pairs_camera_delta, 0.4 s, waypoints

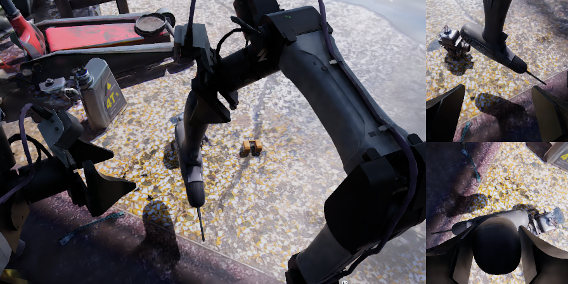R -35 -63 630, -84 33 43, -2 -81 58, 53. L -169 46 602, 80 -32 51, 60 56 -57, 87. Camera 750, 0 -63 -77

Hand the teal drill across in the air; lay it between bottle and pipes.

R: position x=-43 y=+32 z=-21 rotation rx=-6.7 ry=-11.3 rz=-6.9 grip=-41 | L: position x=+0 y=+0 z=+0 rotation rx=+0.1 ry=+0.0 rz=+0.1 grip=+1
